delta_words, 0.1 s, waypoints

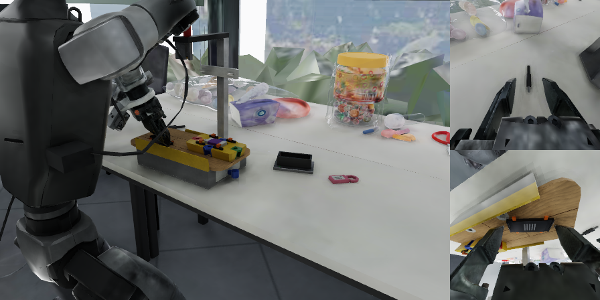R -149 295 791, 33 93 18, -48 1 87, 83. L -183 308 1019, 81 53 24, 28 0 -96, 43. Camera 359, 0 38 92, 100 0 0

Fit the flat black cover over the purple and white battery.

R away 1 tipaway 1 close 41 L right 0 open 1
